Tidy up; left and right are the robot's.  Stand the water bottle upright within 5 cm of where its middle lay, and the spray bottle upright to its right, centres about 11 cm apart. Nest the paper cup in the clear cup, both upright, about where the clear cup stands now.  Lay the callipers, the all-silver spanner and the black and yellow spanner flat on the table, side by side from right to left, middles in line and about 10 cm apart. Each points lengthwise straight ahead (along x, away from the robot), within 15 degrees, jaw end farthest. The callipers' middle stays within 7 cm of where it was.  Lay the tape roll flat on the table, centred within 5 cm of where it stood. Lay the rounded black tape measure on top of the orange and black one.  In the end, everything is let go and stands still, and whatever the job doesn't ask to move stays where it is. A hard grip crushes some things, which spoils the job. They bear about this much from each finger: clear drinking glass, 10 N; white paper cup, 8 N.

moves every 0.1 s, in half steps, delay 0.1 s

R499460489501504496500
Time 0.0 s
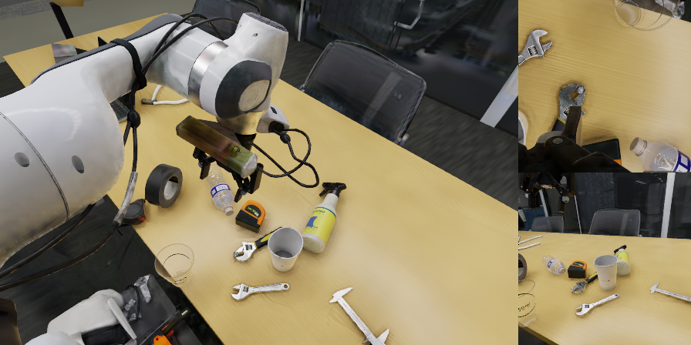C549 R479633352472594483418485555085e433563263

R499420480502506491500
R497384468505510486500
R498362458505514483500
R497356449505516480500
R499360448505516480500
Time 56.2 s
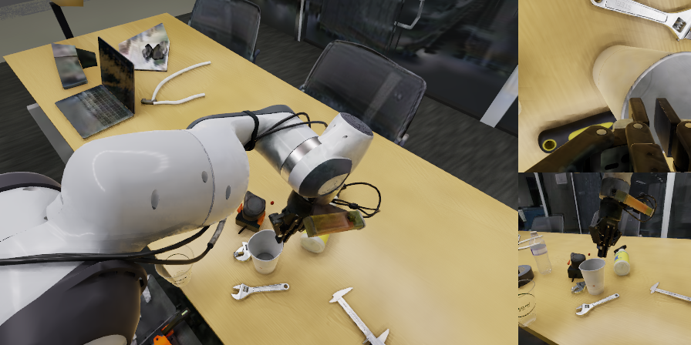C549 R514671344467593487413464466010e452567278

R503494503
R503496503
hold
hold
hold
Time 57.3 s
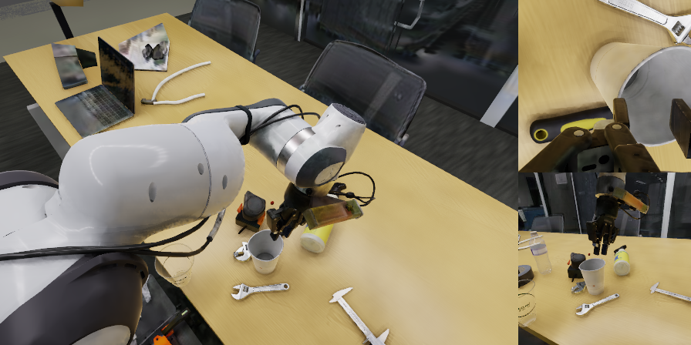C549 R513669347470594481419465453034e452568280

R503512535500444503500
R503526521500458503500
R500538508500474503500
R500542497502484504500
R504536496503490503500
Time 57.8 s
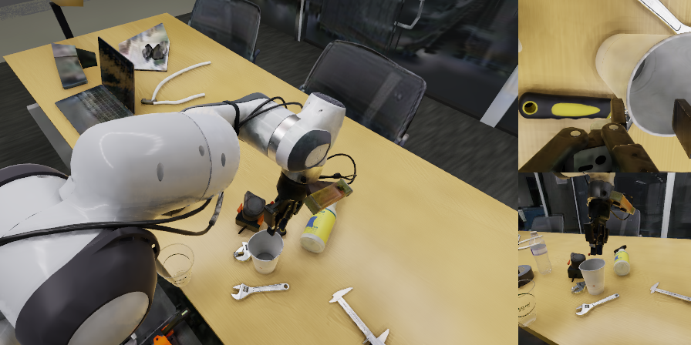C549 R511672351474593474431463437034e452569284

R503536494504492501500
R503534494506494500500
R503534494506494500500
R503534494506494500500
R501534496506494500500
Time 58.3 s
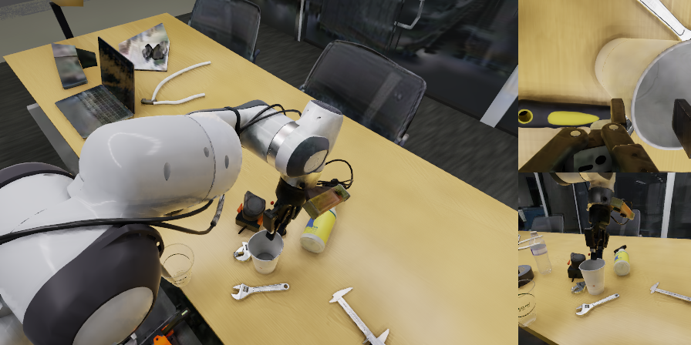C549 R511676350474593473432462437034e453570285

R500534494506494500500
R501532496506494500500
R503526497506494500500
R503520500506494500500
R504516501507494501500
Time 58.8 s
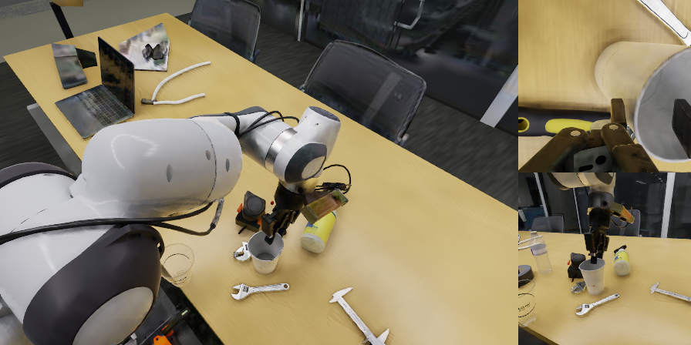C549 R510678349474593473432462437034e453570285

R504516501507494501500
R503514500504496501500
R501510499
R500504500
hold
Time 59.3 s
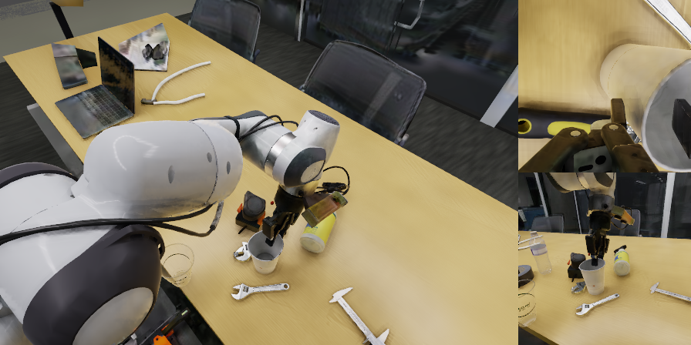C549 R511680349475593474434464435034e453570285

hold
hold
hold
R499498504
hold
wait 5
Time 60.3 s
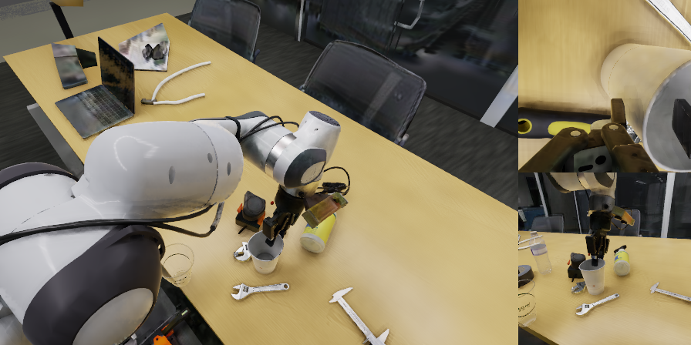C549 R511680349474593474434464435034e453570285

hold
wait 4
R499502499500500500476
R499502499500500500476
R499502499500500500479
R499502499500500500489
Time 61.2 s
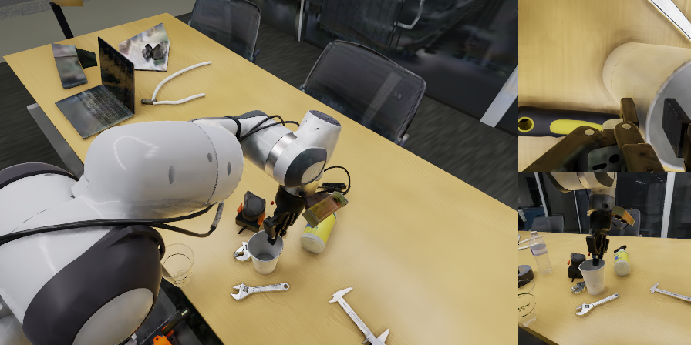C549 R511680349475593475433464435012e453570285

hold
hold
R491502489
R484500482
R484500482
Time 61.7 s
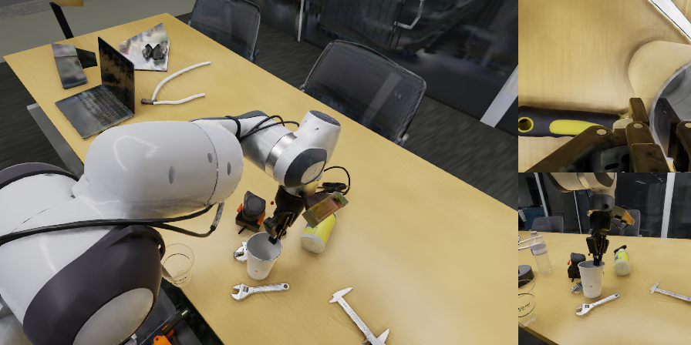C549 R510681349474593474434464435010e453570285

R479494478
R479488478
R478484477
R475478474
R473474470
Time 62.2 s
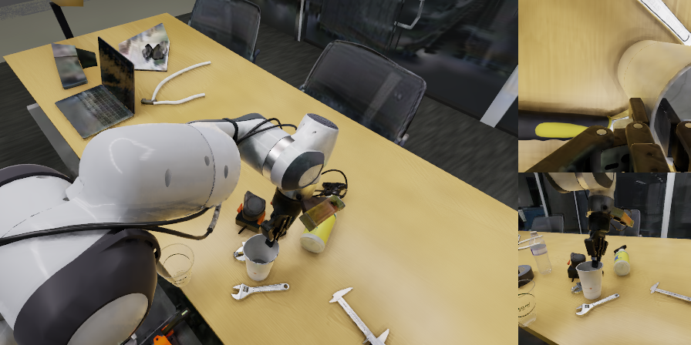C549 R508680347473593474434463435010e452569283

R477478474
R485482478
R489488482
R492492485
R494494486
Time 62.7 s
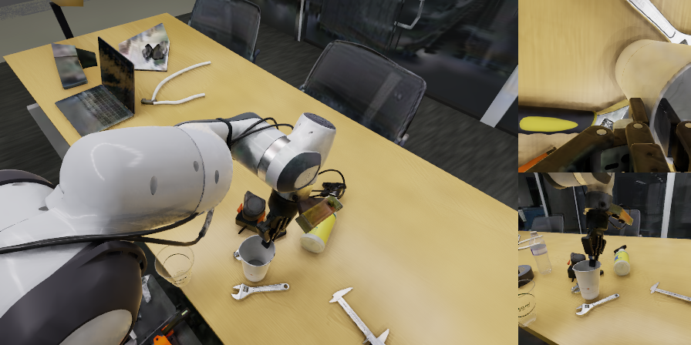C549 R506678345473593475434464434010e450567280

R494494486
R495494488
R498494490
R501496493
hold
